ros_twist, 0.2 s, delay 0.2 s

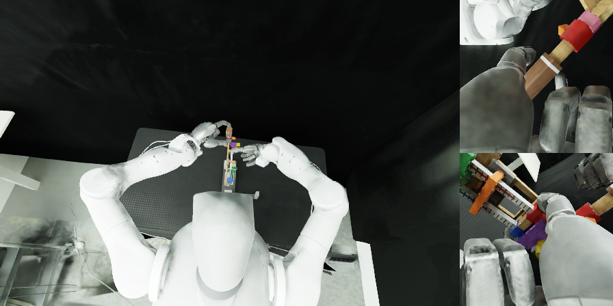R 508 -2 277, -28 96 -7, -22 0 97, 50, tips -48 -67 200, -45 -128 199, -21 -77 97, -3 -80 91, 17 -87 79. L 545 23 386, 16 -86 -48, 97 6 23, 41, tips -47 76 197, -45 125 197, -20 80 100, 0 82 92, 19 85 84. Camera 52 -12 1242, 43 2 -90, 10 -99 2

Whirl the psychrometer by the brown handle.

right_twist: {linear: {x: 0.000, y: 0.000, z: 0.000}, angular: {x: 0.00, y: 0.00, z: 0.00}}
right_gripper: {position: 0.005}
right_thumb: {thumb_x: 0.000, thumb_y: 0.000, thumb_z: 0.000}
right_index: {index_x: 0.000, index_y: 0.000, index_z: 0.000}
right_middle: {middle_x: 0.000, middle_y: 0.000, middle_z: 0.000}
right_ring: {ring_x: 0.000, ring_y: 0.000, ring_z: 0.000}
right_little: {little_x: 0.000, little_y: 0.000, little_z: 0.000}
left_twist: {linear: {x: 0.001, y: -0.005, z: 0.003}, angular: {x: 0.00, y: 0.01, z: -0.02}}
left_gripper: {position: 0.020}
left_thumb: {thumb_x: 0.003, thumb_y: 0.007, thumb_z: -0.003}
left_index: {index_x: 0.003, index_y: -0.009, index_z: -0.003}
left_middle: {middle_x: 0.000, middle_y: 0.000, middle_z: 0.000}
left_ring: {ring_x: 0.000, ring_y: 0.000, ring_z: 0.000}
left_little: {little_x: 0.000, little_y: 0.000, little_z: 0.000}
